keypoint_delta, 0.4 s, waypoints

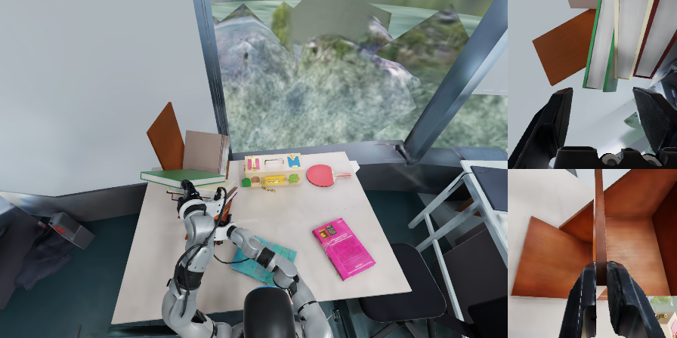R -188 857 444, -74 36 56, 16 -71 68, 9. L -211 530 373, -47 29 83, -28 85 -45, 52. Camera 1044, -2 76 65, 100 3 0

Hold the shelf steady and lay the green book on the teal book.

R500500500501493507498507494 L503487506505498504504506500
